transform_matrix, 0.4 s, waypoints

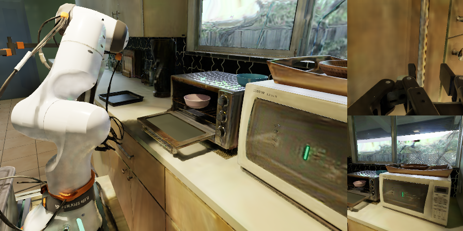R 214 484 140, 70 8 -71, -70 -9 -71, 35. Camera 20 -596 685, 42 84 -34, 90 -44 0
matrix: 0.123 -0.700 0.703 0.214 -0.992 -0.091 0.083 0.484 0.006 -0.708 -0.706 0.140; gripper: 0.035

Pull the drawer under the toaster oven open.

matrix: 0.123 -0.701 0.703 0.241 -0.992 -0.091 0.083 0.486 0.006 -0.707 -0.707 0.115
